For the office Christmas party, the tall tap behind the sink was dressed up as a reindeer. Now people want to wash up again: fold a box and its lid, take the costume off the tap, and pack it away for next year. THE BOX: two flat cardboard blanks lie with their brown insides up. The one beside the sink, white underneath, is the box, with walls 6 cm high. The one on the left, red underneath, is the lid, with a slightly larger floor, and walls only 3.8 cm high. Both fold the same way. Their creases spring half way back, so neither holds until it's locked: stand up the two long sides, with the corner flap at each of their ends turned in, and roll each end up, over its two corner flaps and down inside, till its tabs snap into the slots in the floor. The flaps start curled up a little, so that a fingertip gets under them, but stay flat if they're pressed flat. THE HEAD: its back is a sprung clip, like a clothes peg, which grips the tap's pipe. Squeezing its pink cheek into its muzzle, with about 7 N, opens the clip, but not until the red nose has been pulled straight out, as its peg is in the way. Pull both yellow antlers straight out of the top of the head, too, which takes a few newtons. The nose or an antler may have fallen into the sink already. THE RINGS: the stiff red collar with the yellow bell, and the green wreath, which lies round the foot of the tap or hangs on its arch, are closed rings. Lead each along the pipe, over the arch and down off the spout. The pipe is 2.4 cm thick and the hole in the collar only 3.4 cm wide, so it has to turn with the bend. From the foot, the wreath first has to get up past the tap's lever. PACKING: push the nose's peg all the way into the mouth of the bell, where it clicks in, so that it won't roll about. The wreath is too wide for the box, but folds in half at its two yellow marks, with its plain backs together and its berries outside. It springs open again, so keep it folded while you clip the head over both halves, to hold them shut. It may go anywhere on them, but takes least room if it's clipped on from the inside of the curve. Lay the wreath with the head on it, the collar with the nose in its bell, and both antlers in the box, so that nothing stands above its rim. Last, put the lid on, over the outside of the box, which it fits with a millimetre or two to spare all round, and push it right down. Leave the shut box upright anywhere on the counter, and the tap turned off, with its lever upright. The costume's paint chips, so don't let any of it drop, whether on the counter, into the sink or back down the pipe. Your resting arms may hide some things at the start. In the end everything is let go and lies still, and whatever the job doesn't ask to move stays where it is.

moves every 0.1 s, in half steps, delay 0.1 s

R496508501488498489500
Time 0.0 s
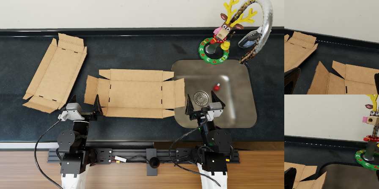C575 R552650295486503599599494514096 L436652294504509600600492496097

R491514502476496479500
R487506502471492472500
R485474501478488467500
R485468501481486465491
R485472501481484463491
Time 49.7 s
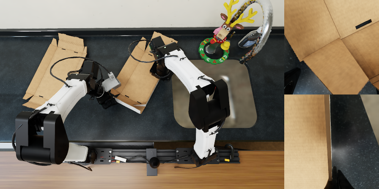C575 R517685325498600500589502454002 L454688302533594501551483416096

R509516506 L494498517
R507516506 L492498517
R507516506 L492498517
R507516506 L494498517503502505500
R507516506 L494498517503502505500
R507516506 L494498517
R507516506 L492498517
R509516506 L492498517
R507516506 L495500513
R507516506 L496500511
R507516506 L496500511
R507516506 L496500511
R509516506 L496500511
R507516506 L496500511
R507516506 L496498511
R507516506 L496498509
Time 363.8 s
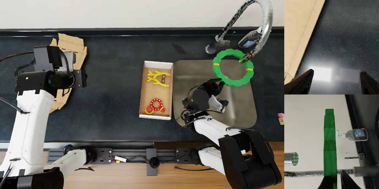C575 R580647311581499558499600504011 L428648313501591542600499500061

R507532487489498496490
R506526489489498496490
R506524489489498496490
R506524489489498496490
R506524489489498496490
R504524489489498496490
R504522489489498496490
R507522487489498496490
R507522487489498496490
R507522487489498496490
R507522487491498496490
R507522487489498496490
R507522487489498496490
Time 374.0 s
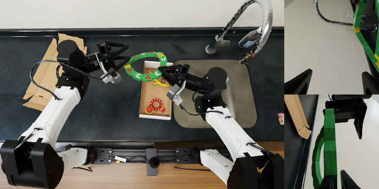C575 R509631313408503539503401515011 L482623327592508538495599491065

R498494502 L516560460487498502500
R497494504 L523534450492500500500
R499494506 L524502444
R499496506 L523480448
R501498506 L515476464
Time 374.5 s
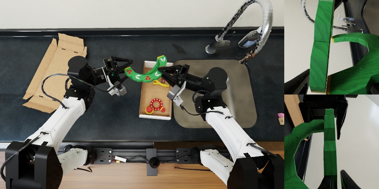C575 R509630312407502537503401514011 L485634318592512537494599484065

R500498508 L515468466
R498500508 L517462465
R498500508 L517470469498498498495
R500502510 L512480480500500498495
R500502510498506502490 L506496491498500498495
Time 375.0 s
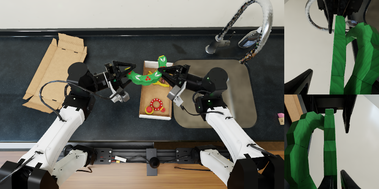C575 R509630312407502536503401513011 L488629312592511538494599486063

R500504510496506501490 L501498496498500498495
R502506513494506501490 L501498496498500498495
R502508513494506501490 L501498496498500498495
R502508513494506501490 L501498496500500498495
R502508513494506501490 L501500496500500498495
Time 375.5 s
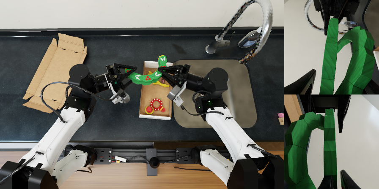C575 R509629311407501537503401512011 L488631311592511538494599485054

R502508513494506501490 L500498498500500498495
R500508512494506501490 L500496498498500498495
R500508512494506501490 L502494500498500498495
R502508513496506501490 L502492500500500498495
R502508513496506499490 L502492500500500498495
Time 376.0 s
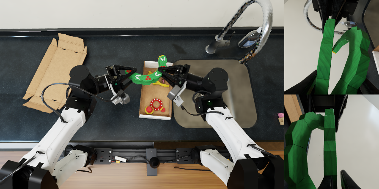C575 R509629312407501537504401513011 L488631311592511538494599485046

R502508511494506499490 L502492500500500500495
R502510511494504499490 L500494500500500500495
R502506511 L500492502500500498495
R500506510 L500490502502500498495
R500506508 L500490502500500498495
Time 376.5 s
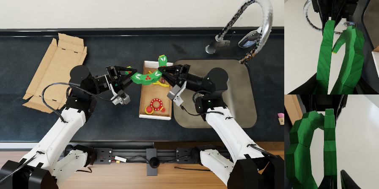C575 R509629312407502538504401514011 L488631311592511538494599484037

R500506508 L500490502500498498495
R498506508 L500492502500498498495
R498504508 L500492502500498500495
R498504508 L500494502
R500504508 L500494502
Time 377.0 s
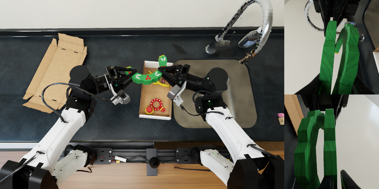C575 R509629312407502538504401514011 L488631311592511538495599485031

R500504508 L500494502
R500504508 L500494502
R498502508 L500494502
R498504508 L500494502
R498502508 L500494502
R500502508 L500494502
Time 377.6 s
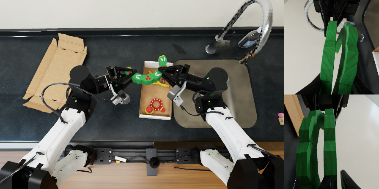C575 R509630312407502537504401515011 L488631311592511538495599484030

R500502508 L500494502
R500500508500504500509 L500494502
R500500508 L500494502
R500498510500504500514 L500494502
R500498510 L500494502
R522498501500502500496 L500492502
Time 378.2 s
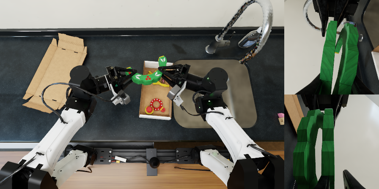C575 R509630312407502538504401515021 L488631311592512538494598483030

R538498492500502500495 L499492504
R539498488 L499492504
R535504481 L500492502
R531512480494496499500 L500492502
R531514480494496499500 L500494502
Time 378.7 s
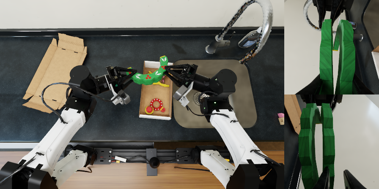C575 R516627311409501540504401512019 L488631311592512538494598483030

R524514481496496499500 L500494502
R518516481494496499500 L500494502
R513520484494496501500 L500494502
R507514485 L500494502502500498495
R503510486498496500500 L500494502502500498495
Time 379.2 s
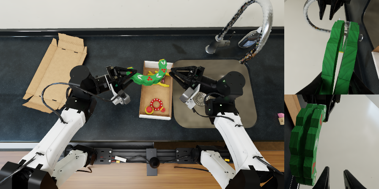C575 R520627309409501541504401512019 L488631311592512538494598483029

R502514492494496501500 L500494502502500498495
R503520496492496500500 L500496502502500498495
R502522498490498500500 L500496502502500498495
R502522500490498500500
R502522500492498500500
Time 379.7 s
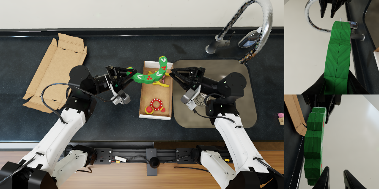C575 R520627308408501540504401512019 L488630311592511538495599485024

R502520500494498501500
R502518500494498501500
R502520500492498500500
R502522500492498500500
R502522500492498500500
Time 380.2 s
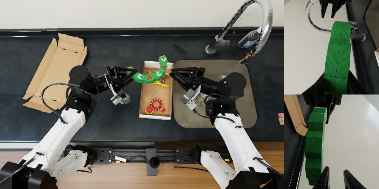C575 R520626308408501540504401511019 L489630311592510538495599486024

R502522500492498500500
R502522500492498500500
R502522500492498500500
R502522500492498500500
R502522500492498500500
R502522500492498500500 L500504502498500502493
R502516500494500501500 L500504500498500502493
R500508500 L500502500498500500493
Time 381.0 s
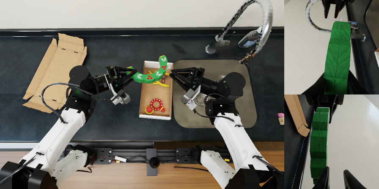C575 R521628308408501539504401513019 L489630311592510538495599485023

R500506500
R500504500
R500504500
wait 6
R530508504492508500500
R558516506485516503500
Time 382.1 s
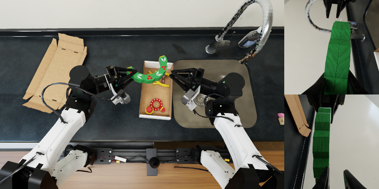C575 R521629308408502540504401515019 L489630311592510538495599484023

R563516503485518503500
R558518504480522506500
R555520509478526508500
R558526518474532509500
R561530523472536508500
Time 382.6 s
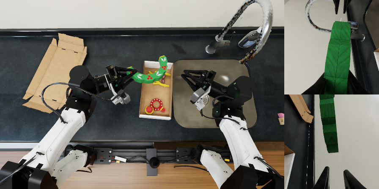C575 R534635311416506553511405528019 L489630311592510538495599484023

R562532525472540508500
R562532525474542509500
R564534525472544508500
R567538524471546510500
R569536522473546511508
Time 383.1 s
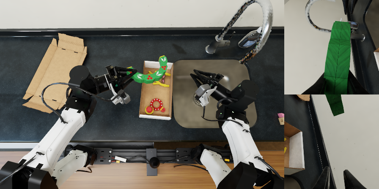C575 R548645315433515572528414543019 L489630311592510538495599484023

R572538519471548510508
R574538517471548512508
R576540516473548513505
R579538512477548514507
R580540510474550515505
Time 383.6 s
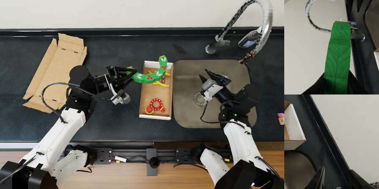C575 R560652318452524585545424547031 L489630311592510538495599484023

R582540507476550518507
R585536505478550518505
R587536504479552520507
R587532502483552521505
R590526500485554521507
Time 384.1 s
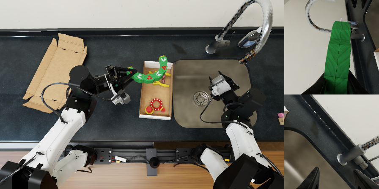C575 R577660318479533592568437538043 L489630311592510538495599484023

R593522497487554522505
R593516495492554521507
R595512495496554520506
R593510493498554522508
R592512488498554522505
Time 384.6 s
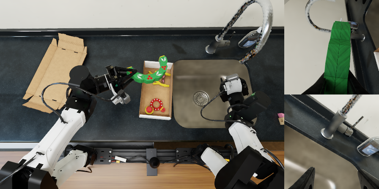C575 R594664317505538592584448516055 L489630311592510538495599484023

R591508484501554523507
R591504482502554521505
R590502478504554521507
R591500476504554521505
R589496473506554520507
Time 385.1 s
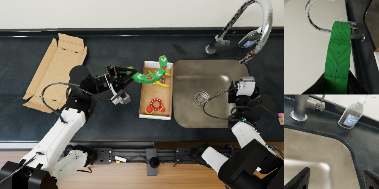C575 R610668312529542586591461488065 L489630311592510538495599484023

R589492473509556518505
R590486471511556517507
R590484469511556515505
R590480468512556513507
R589478465512556513505
